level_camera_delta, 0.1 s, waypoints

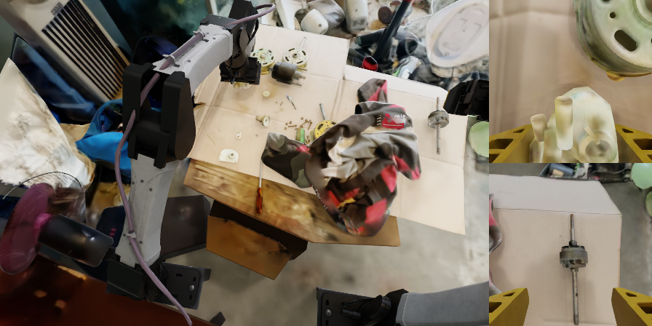R 433 471 307, 16 82 55, 96 -1 -28, 58. L -52 590 507, 5 94 34, 98 1 -17, 50. Camera 618, -7 92 38, 100 8 0

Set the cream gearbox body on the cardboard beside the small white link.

R500500500501500500501 L496455481501500499489
